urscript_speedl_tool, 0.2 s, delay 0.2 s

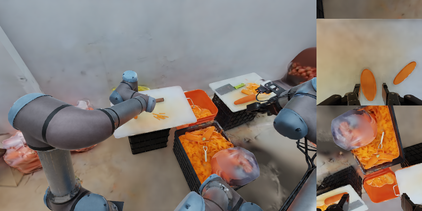R 456 540 465, -1 88 47, -100 -4 6, 88. L -135 834 701, -2 100 7, -97 -1 -24, 41. Camera 1326, 3 74 67, 100 -3 0

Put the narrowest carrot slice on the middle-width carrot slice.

speedl(in_tool([0.000, 0.000, 0.000, 0.00, 0.00, 0.00]), a=5) # right
rq_move(0) # right
speedl(in_tool([0.064, 0.067, 0.030, -0.01, 0.01, 1.16]), a=5) # left
rq_move(138) # left
